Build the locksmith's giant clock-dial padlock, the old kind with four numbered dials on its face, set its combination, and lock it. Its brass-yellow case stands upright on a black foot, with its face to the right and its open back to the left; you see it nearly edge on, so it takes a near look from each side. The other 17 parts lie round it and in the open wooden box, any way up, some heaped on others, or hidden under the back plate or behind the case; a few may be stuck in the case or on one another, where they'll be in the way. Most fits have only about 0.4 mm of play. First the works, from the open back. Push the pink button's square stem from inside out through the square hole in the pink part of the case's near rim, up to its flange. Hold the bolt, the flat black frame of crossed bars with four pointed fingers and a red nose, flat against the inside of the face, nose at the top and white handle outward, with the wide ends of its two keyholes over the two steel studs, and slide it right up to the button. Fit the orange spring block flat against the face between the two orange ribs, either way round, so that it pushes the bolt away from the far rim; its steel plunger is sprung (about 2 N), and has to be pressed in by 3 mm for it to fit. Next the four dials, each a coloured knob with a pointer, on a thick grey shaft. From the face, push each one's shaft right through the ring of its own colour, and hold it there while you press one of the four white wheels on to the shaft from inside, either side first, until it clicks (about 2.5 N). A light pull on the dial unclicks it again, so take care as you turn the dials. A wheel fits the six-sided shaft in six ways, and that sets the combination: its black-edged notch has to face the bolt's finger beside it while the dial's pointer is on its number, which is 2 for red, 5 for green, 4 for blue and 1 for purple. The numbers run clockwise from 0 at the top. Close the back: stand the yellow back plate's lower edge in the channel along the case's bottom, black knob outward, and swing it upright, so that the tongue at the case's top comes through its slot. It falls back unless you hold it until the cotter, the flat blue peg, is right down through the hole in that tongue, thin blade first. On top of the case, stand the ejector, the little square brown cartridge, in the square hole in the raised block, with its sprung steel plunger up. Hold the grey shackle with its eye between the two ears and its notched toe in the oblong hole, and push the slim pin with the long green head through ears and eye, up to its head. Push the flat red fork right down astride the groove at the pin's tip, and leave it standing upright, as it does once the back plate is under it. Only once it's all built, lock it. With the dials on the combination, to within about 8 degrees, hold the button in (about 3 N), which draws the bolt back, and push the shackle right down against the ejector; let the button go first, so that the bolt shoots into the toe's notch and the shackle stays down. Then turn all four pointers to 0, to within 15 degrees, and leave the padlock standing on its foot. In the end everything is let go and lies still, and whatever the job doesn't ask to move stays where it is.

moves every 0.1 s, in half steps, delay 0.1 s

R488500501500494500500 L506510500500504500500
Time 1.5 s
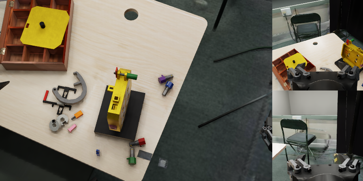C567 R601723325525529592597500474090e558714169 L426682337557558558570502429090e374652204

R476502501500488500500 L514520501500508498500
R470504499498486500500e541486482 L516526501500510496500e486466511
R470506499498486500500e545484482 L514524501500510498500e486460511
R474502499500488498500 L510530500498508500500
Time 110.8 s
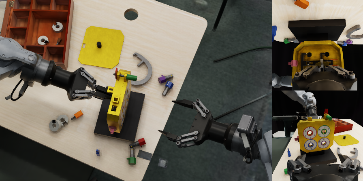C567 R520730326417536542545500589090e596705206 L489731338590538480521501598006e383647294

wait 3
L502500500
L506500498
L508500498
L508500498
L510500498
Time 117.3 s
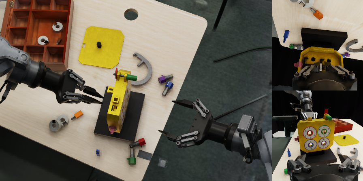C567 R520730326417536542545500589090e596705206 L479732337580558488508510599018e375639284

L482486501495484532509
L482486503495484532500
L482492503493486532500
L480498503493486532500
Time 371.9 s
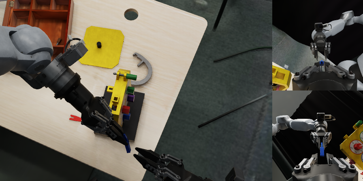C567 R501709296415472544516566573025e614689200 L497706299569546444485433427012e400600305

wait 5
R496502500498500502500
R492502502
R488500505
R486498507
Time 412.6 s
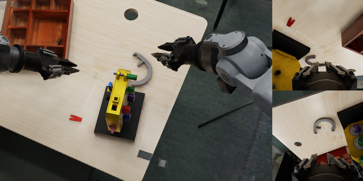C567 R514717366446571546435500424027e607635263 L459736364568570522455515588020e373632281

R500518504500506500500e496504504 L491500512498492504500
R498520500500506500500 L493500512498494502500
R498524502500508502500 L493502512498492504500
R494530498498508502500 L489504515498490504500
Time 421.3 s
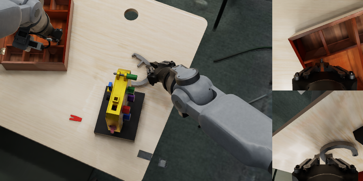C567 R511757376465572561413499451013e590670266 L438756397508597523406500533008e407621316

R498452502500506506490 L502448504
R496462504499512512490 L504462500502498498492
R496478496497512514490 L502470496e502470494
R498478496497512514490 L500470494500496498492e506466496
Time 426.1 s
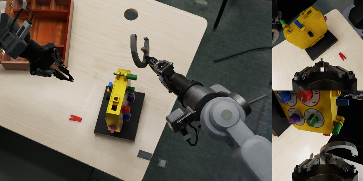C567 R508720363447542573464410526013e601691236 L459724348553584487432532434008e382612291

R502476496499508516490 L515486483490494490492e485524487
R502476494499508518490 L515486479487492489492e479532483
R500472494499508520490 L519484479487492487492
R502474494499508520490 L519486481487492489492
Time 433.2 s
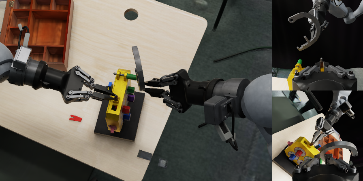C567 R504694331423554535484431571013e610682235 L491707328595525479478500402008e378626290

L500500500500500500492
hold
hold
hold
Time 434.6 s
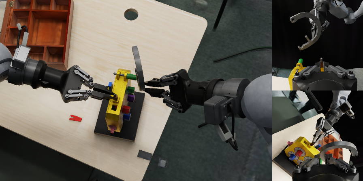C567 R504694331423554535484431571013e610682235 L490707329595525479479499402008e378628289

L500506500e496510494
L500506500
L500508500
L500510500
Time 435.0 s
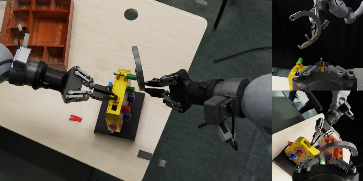C567 R504694331423554535484431571013e610682235 L490708329595525479479499402008e378629289

L500506500
hold
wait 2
L500500500500500500514
L500500500500500500510
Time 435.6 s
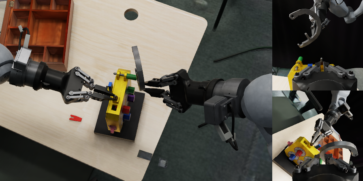C567 R504694331423554535484431571013e610682235 L490709329595525479479499402009e378629290

L500500500500500500507
hold
hold
hold
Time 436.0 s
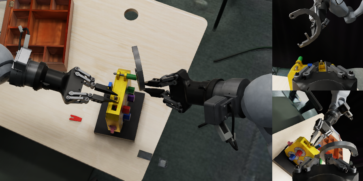C567 R504694331423554535484431571013e610682235 L490709329595525479479499402017e378629289

L486490503
L472480505
L478466509498492492500
L492456506493486482500
L502454494489482476500
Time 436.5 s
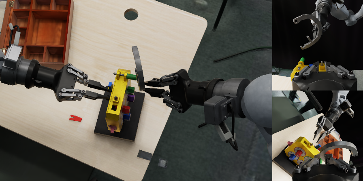C567 R504694331423554535484431571013e610682235 L487704330596521483483498402017e375630285

L506454490487478475500
L509454488485478473509
L513452485485478471509
L517456485485478471506
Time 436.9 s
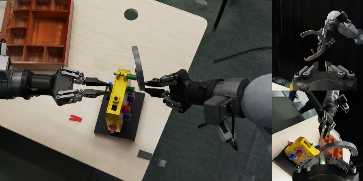C567 R504694331423554535484431571013e610682235 L488693330600499499499490401024e371632278

L517458483485480471500
L521464481487482475500
L523472479485482483500
L515484483491490484500
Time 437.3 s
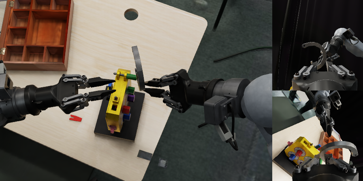C567 R504694331423554535484431571013e610682235 L491686328597483516512479403025e370634274

L513490487497496486500
L516494495499494486500e485590439
L520496495497494486500e489600430
L520490495495494488500
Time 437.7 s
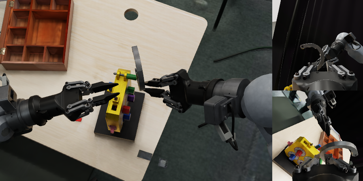C567 R504694331423554535484431571013e610682235 L493686326596478519514476404025e368642267

L514488499498494492500
L512494493498496492500e502562448
L508496496498496494500e503566440
L506490504
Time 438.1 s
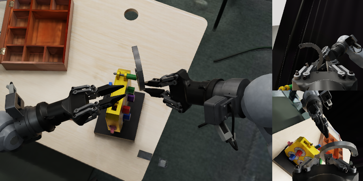C567 R504694331423554535484431571013e610682235 L496685325593473524516472405025e368654258

L508490504
L510492502e509542468
L512494499e512550459
L508488504
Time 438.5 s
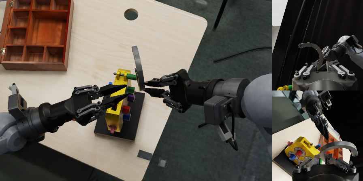C567 R504694331423554535484431571013e610682235 L497685325593473524517472405025e369660252

L510488504
L510492502e509528484
L512494499e511532479
L508490502
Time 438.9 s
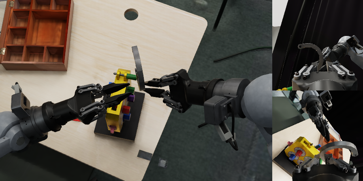C567 R504694331423554535484431571013e610682235 L499684326593473524517472405025e370665249

L504490502
L502496500
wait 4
L506496502502500498500
L510496504
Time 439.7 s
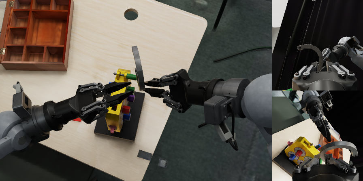C567 R504694331423554535484431571013e610682235 L500683326593472524516473405025e371668248

L510498506
L508500506502500498500e510522496
L506500504e512524491
L506498504
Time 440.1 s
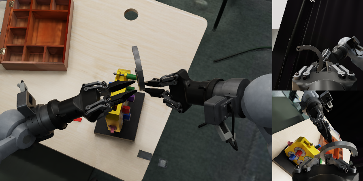C567 R504694331423554535484431571013e610682235 L502683327593470524516474405025e373671248

L508496504
L510496504
L510496502
L508496502
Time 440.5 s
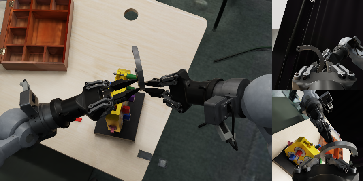C567 R504694331423554535484431571013e610682235 L504682327592470524516474405025e374673248

L508496502
L510496502
L510496502
L506498502500500500474
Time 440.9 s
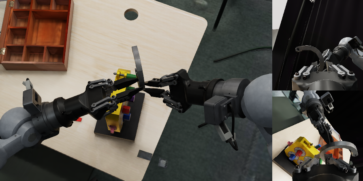C567 R504694331423554535484431571013e610682235 L505682328592470524516474405025e374674249

L502500500500500500474
L500500500500500500484
L500500500500500500487
L500500500500500500487
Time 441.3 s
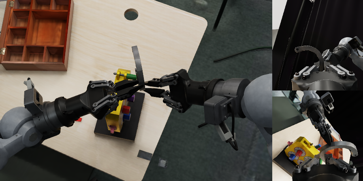C567 R504694331423554535484431571013e610682235 L506682328592470524516474405013e375674249

L500500500500500500487
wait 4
R500500498500500500514
R500500498500500500512
R500500500500500500510
hold
hold
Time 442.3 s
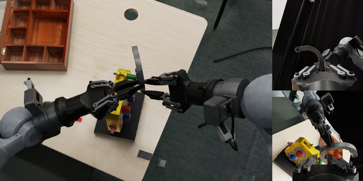C567 R504694331423554535484431571023e610681235 L506682328593470524516474405013e375674249

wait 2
R510494498
R520488491
R526484491
R526484489
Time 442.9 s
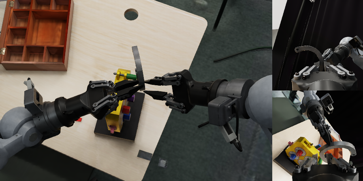C567 R506692330423554535484431571023e611681234 L506682328593470524516474405013e375674249

R524482489
R526484491
R524484491
R514500501490504506500 L494500504488504501490
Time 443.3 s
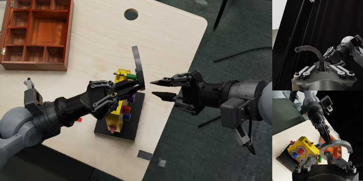C567 R511689328423554535484431571023e613679232 L506682328593470524516474405013e374674249

R500514510481506515500 L488500507474508501490
R499522514481506513500 L488498503478508501490
R499524516481506513500 L490498500478508501490
R497522516477506515500 L488498505474508501490
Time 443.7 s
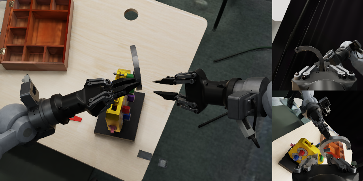C567 R511691330419550531493440579023e612681232 L504682330594475524512457410013e372669251

R499522514481506513500e494502508 L490496504480508501490
R499522516481506513500e496500508 L490496502478508501490
R499526516477506515500 L486498505472508501490
R499524514481506513500 L490498502478508501490
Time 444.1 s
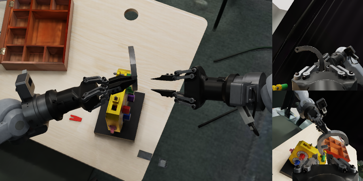C567 R510694333416546528501450587023e610682234 L502682331595479524508443418013e370664253

R497526512481506513500 L490498502478508501490
R495524514477506515500 L486498505474508501490
R497522514479504513500 L488498507480508503490e496484502
R499522516481506513500 L488500507478508503490e496486502
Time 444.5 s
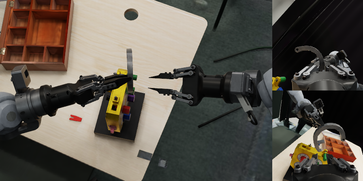C567 R509698335412541524508464593023e607685236 L500682331596484521504430429013e368658255

R499524518477508515500e490504510 L484498511472508501490
R499522514481506513500e494500510 L486498507478506501490
R499524514480504511500 L486500507478506501490
R495522514477506515500 L486500507474508501490
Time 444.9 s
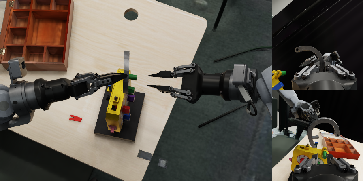C567 R509702338409535522515478596023e605686238 L497681333598488518501418442013e368655256

R495524514479506513500 L488498509480506501490
R497524512482504511500 L488500509480506501490
R495518512482504511500 L488502507478506501490
R495520512482506511500 L488500509480506501490
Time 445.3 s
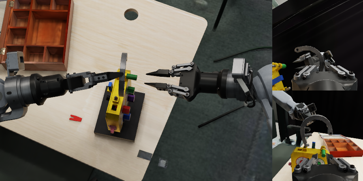C567 R507705341407530521520493598023e601688240 L495681334598492515499410457013e367651258

R496516508486504509500e496498506 L490500506486504501490
R494512506492502506500e500494508 L490502506486504501490e499466524
R492512506 L490502506482506501490e499458530
R490512504496500500500 L490504504480506503490
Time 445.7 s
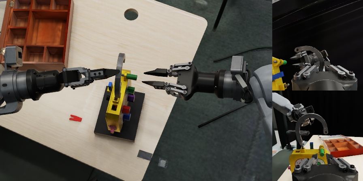C567 R506708343406526521522502598023e600688241 L493681335599494512497404471013e367646262

R488508503 L490504506482504503490
R494506502 L494502504492502500490e503472520
R498504500 L496504504490504500490e505464530
L498510500482506501490
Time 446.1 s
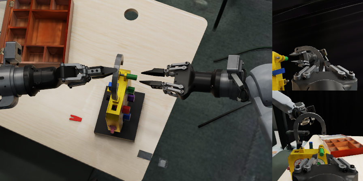C567 R504709344406526520522503598023e599689242 L492682335599495510497402479013e367641265

L498512502480506501490
L498510500484504501490
Re510490502 L498510500492502502490
Re510490502 L498512502
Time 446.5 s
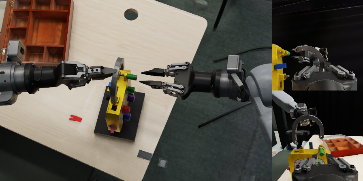C567 R504709344406526520522503598023e599688242 L492683335600497507497401490013e368637270

L498512502496502500490e507478524
L498510500e509478526
L500512500
L500510502496500500490
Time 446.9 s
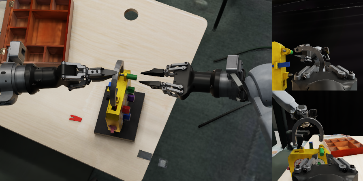C567 R504709344406526520522503598023e600687243 L492686335600497506498400492013e370634274

L500510502
L498508500
L498504500
hold
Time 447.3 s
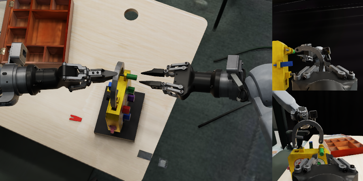C567 R504709344406526520522503598023e600687243 L492687335600498506498400494013e371633276

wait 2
R490502502498502502500
R482506505496502502500
R476508501
R482506501496500502500
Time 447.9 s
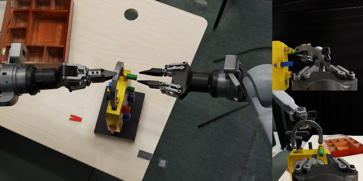C567 R502710344406526521523504597023e599688243 L492687335600497506498400494013e371633276

R486508503
R486508503
R482506503
R490506500e500494508
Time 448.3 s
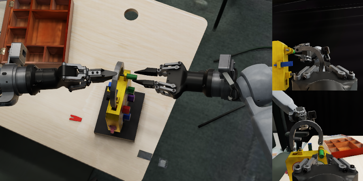C567 R499710345405525521523506597023e597688244 L492687335600497506498400494013e371633276

R492506500e502492508
R496504502
R496502500
hold
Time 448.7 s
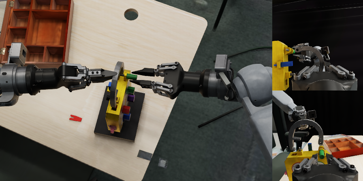C567 R498711345405525521523506597023e597688245 L492687335600497506498400494013e371633276

R498500500500498500476
R498500500500498500476
R498500500500500500486
R498500502500500500488
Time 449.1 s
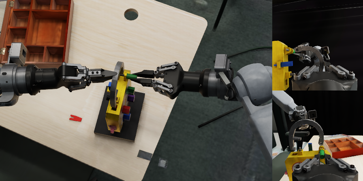C567 R498711345405525520522506597013e597688245 L492687335600497506498400494013e371633276

R498500500500500500488
R498500500500500500488
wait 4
R504500500
R510500498
R510500498
R514500497
R514500497
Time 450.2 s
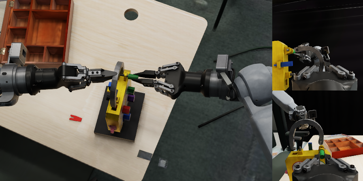C567 R499711345405526520522506597013e598687245 L492687335600497506498400494013e371633276

R512500497
R512500497
R516500497
R514500497
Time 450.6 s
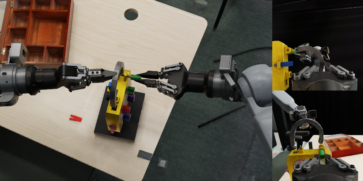C567 R501711344405526520522506597013e599687244 L492687335600497506498400494013e371633276

R512500497
R514500497
R512500497
R514500497
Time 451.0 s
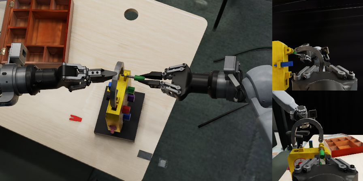C567 R504711344405526520522506597013e600687243 L492687335600497506498400494013e371633276

R516500497
R512500497
R506500500e508490500
Re508492502
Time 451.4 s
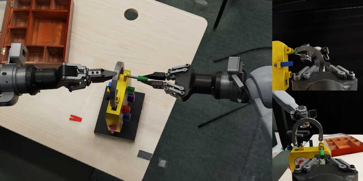C567 R505711343405525520522506597013e601686243 L492687335600497506498400494013e371633276

hold
hold
hold
R506502500 L500504502498500500490
R508502498 L500506502
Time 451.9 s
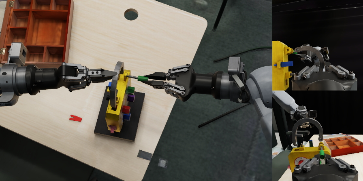C567 R505711343405525520522506597013e601686243 L492687336600497506498400494013e371632277

R506500500 L500510502498502500490
L500510502e513484527
L500508502
hold
